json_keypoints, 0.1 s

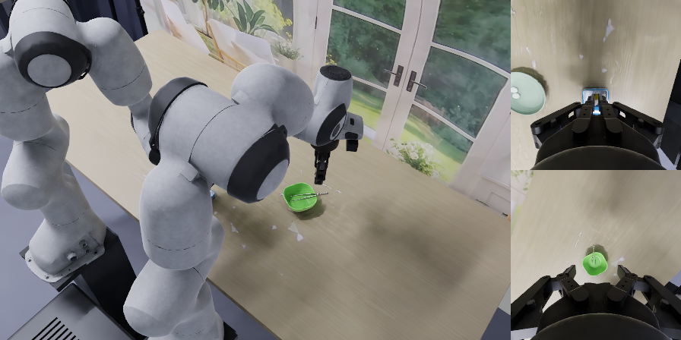R 501 -230 176, 0 1 -100, -85 -52 0, 85. L 319 42 36, 0 1 -100, -100 1 0, 8. Camera -221 -588 1122, 50 40 -77, 62 -78 0
{"right": {"points": [501.1, -230.3, 296.0, 546.0, -202.2, 176.3, 456.5, -257.1, 175.8]}, "left": {"points": [319.1, 41.0, 156.0, 305.5, 42.5, 36.0, 333.0, 42.2, 36.0]}}

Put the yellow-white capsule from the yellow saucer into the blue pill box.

{"right": {"points": [501.5, -231.1, 296.1, 546.5, -202.9, 176.3, 457.0, -257.7, 175.8]}, "left": {"points": [314.5, 41.1, 159.8, 304.8, 41.6, 39.8, 324.8, 41.4, 39.8]}}
